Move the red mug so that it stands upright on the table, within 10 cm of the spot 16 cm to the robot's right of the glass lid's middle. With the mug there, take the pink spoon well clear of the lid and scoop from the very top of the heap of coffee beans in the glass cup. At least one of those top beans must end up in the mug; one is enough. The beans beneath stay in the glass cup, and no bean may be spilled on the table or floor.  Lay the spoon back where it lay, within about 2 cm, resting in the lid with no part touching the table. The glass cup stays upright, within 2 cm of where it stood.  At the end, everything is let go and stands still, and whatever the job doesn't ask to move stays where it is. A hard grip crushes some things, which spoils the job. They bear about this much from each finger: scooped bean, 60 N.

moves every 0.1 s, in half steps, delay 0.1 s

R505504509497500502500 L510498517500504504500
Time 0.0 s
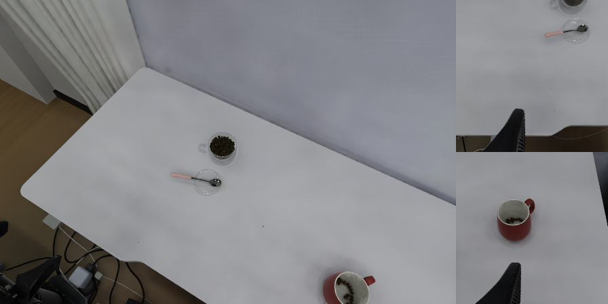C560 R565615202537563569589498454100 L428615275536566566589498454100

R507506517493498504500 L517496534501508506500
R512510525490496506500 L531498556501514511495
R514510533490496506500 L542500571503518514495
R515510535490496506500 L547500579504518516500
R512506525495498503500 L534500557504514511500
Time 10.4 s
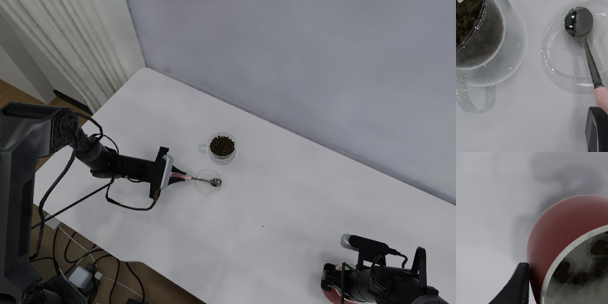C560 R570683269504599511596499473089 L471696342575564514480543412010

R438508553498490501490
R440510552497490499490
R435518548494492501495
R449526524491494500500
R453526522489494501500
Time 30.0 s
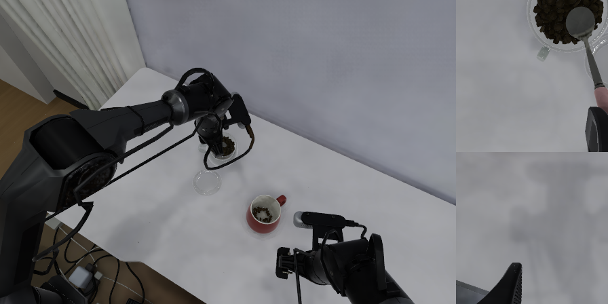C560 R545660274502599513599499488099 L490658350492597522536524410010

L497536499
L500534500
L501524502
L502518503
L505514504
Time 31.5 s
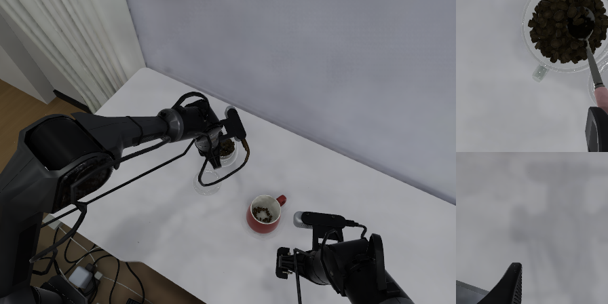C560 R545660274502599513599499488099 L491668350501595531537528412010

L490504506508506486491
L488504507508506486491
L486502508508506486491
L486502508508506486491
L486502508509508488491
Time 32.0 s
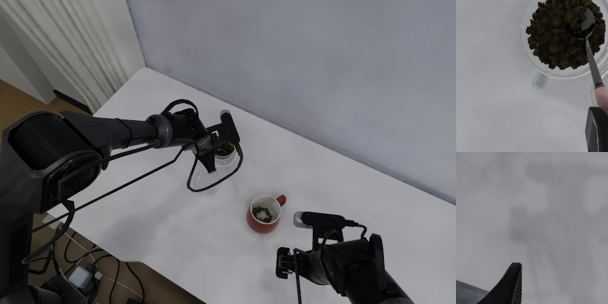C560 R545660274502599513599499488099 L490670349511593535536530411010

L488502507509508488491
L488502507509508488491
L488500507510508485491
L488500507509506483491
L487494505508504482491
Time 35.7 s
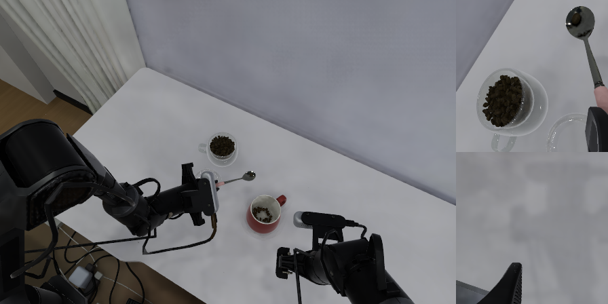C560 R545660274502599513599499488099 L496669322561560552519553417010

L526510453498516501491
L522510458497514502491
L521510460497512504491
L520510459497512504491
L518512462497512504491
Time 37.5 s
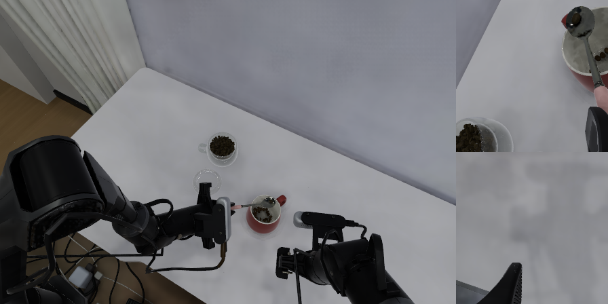C560 R545660274502599513599499488099 L506669308569560541506553415010

L500508491
L500504496
hold
hold
hold
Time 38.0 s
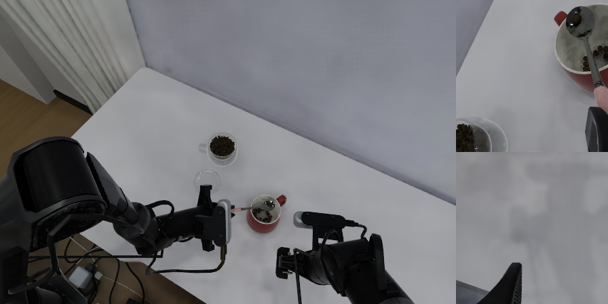C560 R545660274502599513599499488099 L506671307568561540504552415010

hold
L503508501496500505491
L504518503492500511491
L510522506487500521491
L518520511483500528491
L523510512479502532491
L524496514479502532491
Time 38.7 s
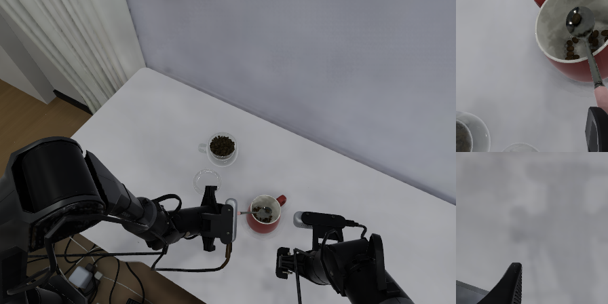C560 R545660274502599513599499488099 L506676307559573534497544410010

L525490516478500535491
L523488517478500535491
L521490513477500536491
L519490514477500536491
L518492515475498537491
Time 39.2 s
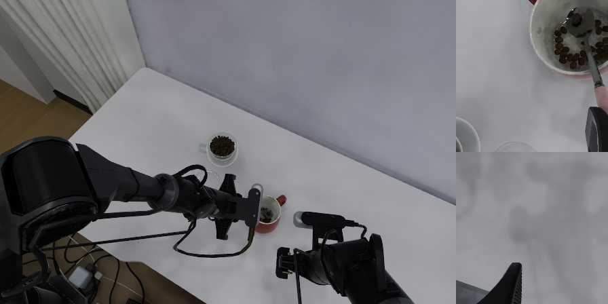C560 R545660274502599513599499488099 L511675310539590520486527405010

L518494515476500539491
L518494515476500539491
L516492516476500539491
L513492515476498539491
L513490515476498539491
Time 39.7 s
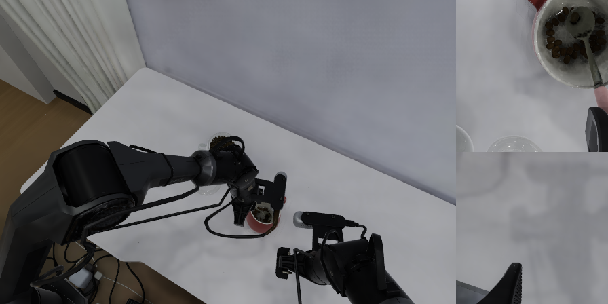C560 R545660274502599513599499488099 L516674313514599504480507402010

L508490514479498532491
L504488511484498525491
L497490506490498515491
L494492506495498507491
L490490503501498497491
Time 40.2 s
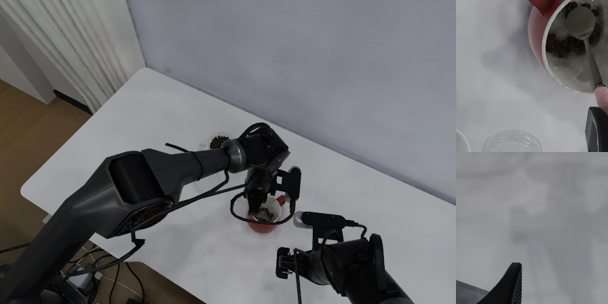C560 R545660274502599513599499488099 L519674315496600493480492402010

L489488501504498491491
L481482499513496479491
L480474497519496469491
L476466495524496461491
L477460497527496458491
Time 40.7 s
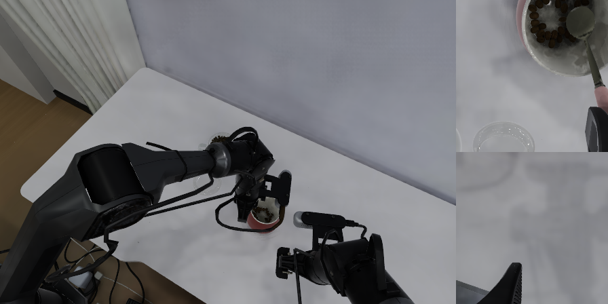C560 R545660274502599513599499488099 L514672312504600498480499402010

L477454497527496455491
L478450498529494454491
L469456506529492454491
L459466514527488455491
L445484524529484458491
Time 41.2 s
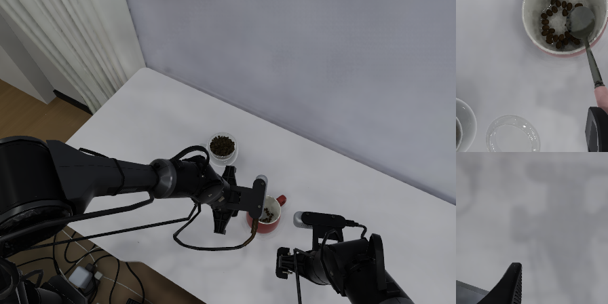C560 R545660274502599513599499488099 L507666308531594516484521404010

L436496533529480461491
L455496530520484470491
L455502534519482473491
L448508538521480472490
L453508535519484476490
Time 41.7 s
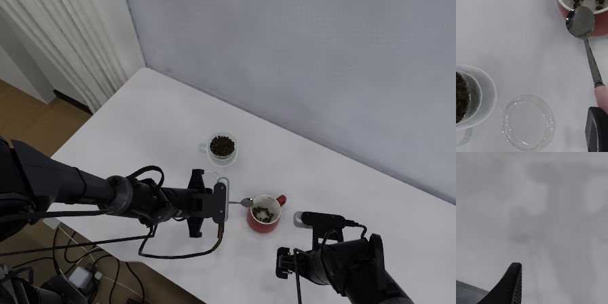C560 R545660274502599513599499488099 L494668312547582533500537407010

L453516543514492481490
L450522551511500482490
L458520544508504486490
L457522547505512488491
L459526553501520490491
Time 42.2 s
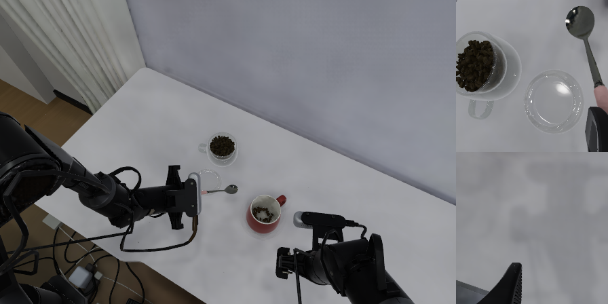C560 R545660274502599513599499488099 L484673320555574540507544411010

L461524554501522493491
L464522559501526493490
L464524562501528493490
L466522558499526494490
L467520551500522496490
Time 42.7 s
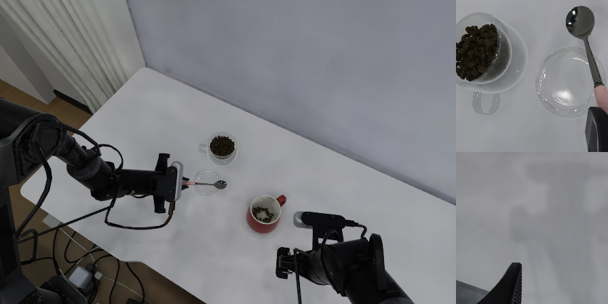C560 R545660274502599513599499488099 L475680330563572529492543410010

L472516543500518496490
L476514539500514496490
L479510532500512496490
L483508528500508496490
L488504523500506496490
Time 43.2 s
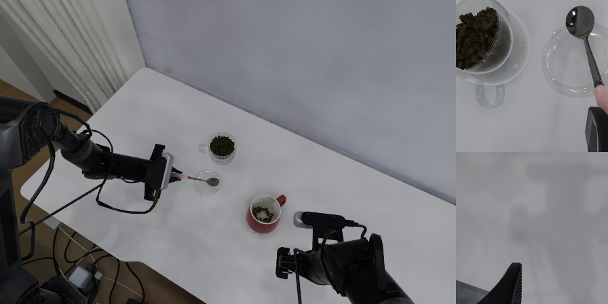C560 R545660274502599513599499488099 L469684337567572520481542411010

L491502521500504496490
L491500521500504496490
L489500522
L489502522500504496490
L490500519
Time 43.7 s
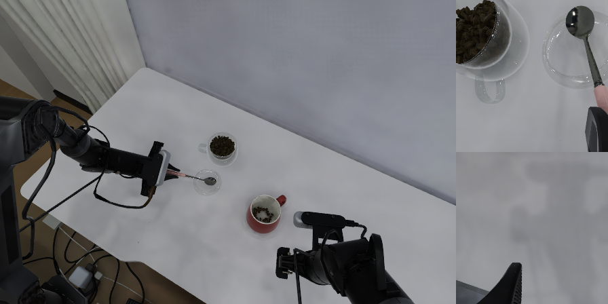C560 R545660274502599513599499488099 L467686340568571516477542412010

L493498516
L496496514
L498494513
L499494510
L499494510
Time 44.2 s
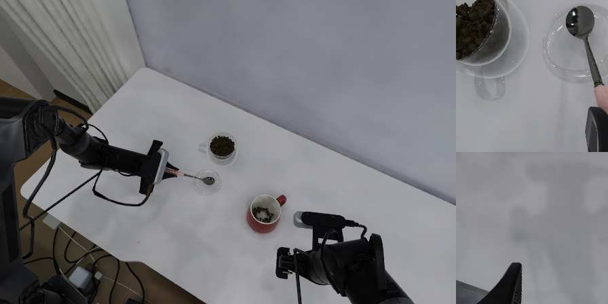C560 R545660274502599513599499488099 L467687341569571514475541412010

L499494510
L499494510
L499496507
hold
hold
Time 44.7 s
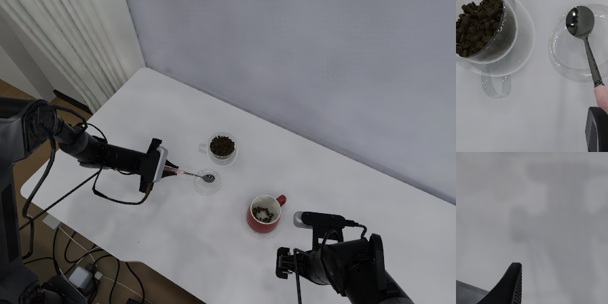C560 R545660274502599513599499488099 L466686342570570515477542412010

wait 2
L498508501500500504490
L499516503501500506490
L499528503500500509490
L498536505501500513490
L506532503501500511490
L514526501503500505490
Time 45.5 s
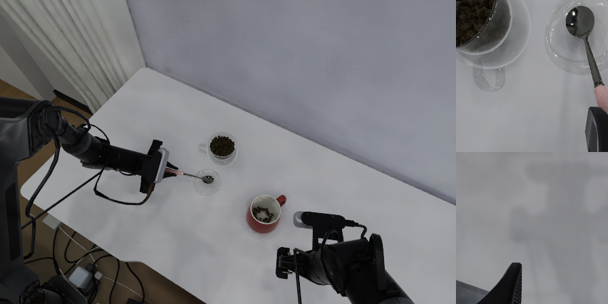C560 R545660274502599513599499488099 L466690343567573515476541412010

L518520499502502499490
L518516499503502496490
L518510499
L517508497502502492490
L517510497500502488490
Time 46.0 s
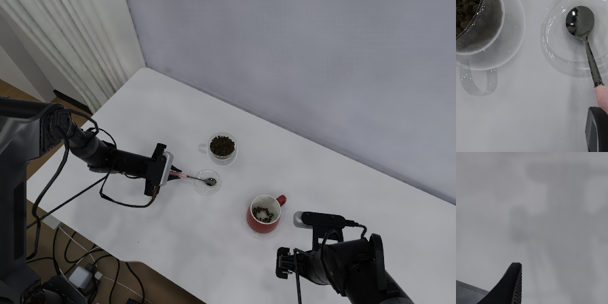C560 R545660274502599513599499488099 L468694343568572516477541412010

L513508499501502490490
L507506501502502492490
L505506502502500492490
L503504501502500495490
hold
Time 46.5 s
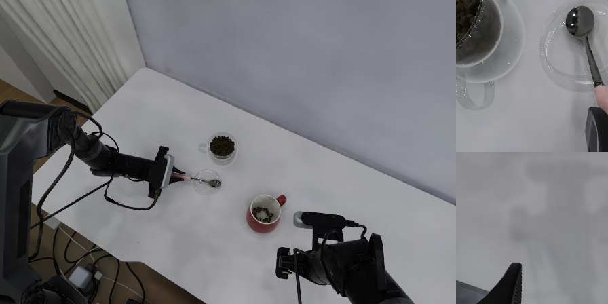C560 R545660274502599513599499488099 L470696342573567515479542412010

hold
hold
hold
L499500503500500500514
L499500503500500500510
L498500501500500500507
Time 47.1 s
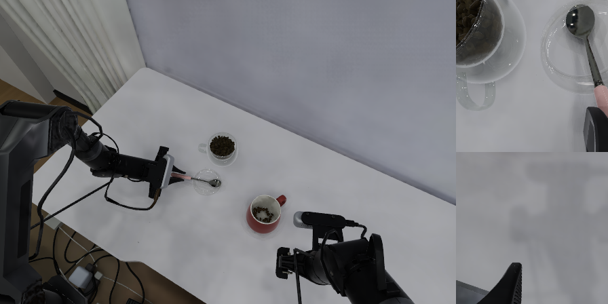C560 R545660274502599513599499488099 L470696342573567515479543412016

hold
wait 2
L499498498500500500506
L498496497500500500506
L491488496500500500513
L487478493500500500511
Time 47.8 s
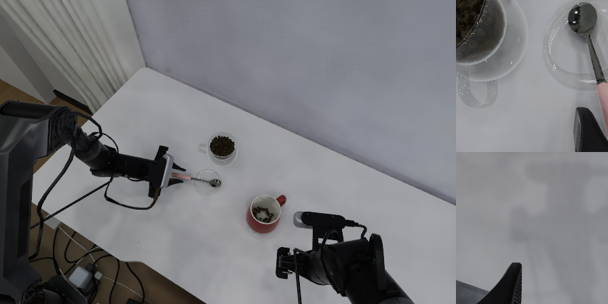C560 R545660274502599513599499488099 L470696342573566515479543412025

L475458491500500500515
L465442487499500498510
L454426483499498498517
L444418478500496500513
L449426478498496501513
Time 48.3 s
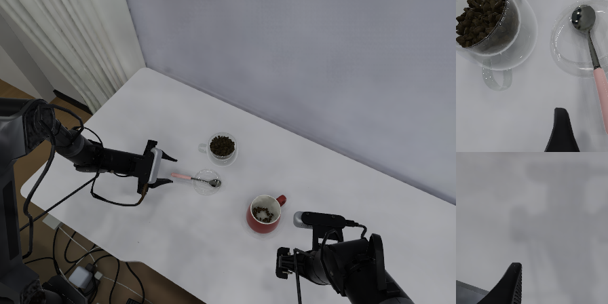C560 R545660274502599513599499488099 L463686342573566517481544412054

L459440480498498501508
L478464485
L491482489
L500494491
L502496492
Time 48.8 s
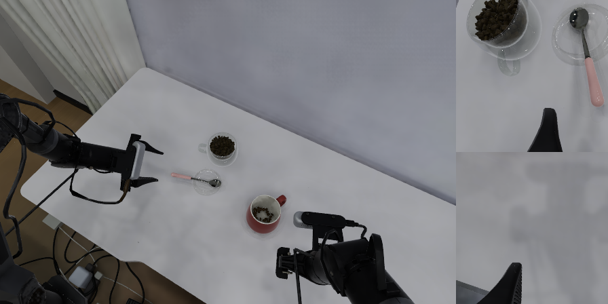C560 R545660274502599513599499488099 L457677340572566518482543412064

L502496492
L502496492
L502496495
L503498496
hold
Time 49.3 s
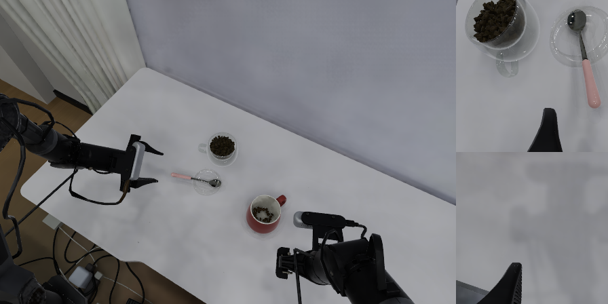C560 R545660274502599513599499488099 L457676339573567518482543412064

hold
hold
hold
hold
hold
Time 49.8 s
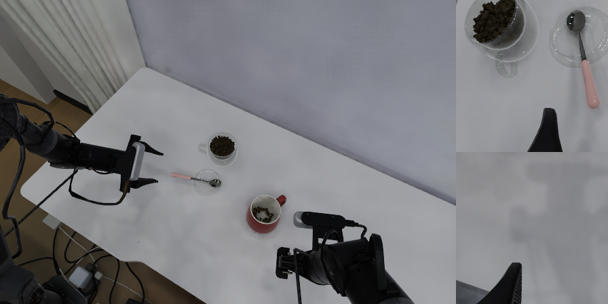C560 R545660274502599513599499488099 L457676339573567518482543411064

hold
hold
hold
hold
hold
